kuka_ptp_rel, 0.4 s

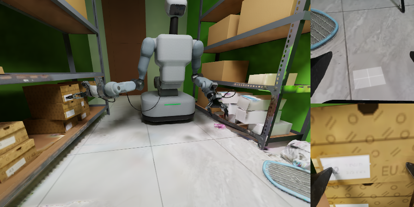R joints -71 73 60 92 28 -4 75, 192 -761 248, -23 -96 -17, -97 24 0, 101. L joints 92 -70 -25 -115 -18 27 -4, 421 197 119, 81 -16 -57, -17 -99 3, 101. Camera 1021 -325 401, -95 15 -27, 16 99 -1

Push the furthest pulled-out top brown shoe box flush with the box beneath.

R: PTP_REL {A1 2.32, A2 1.13, A3 1.73, A4 -1.40, A5 -2.23, A6 -0.99, A7 -1.44}
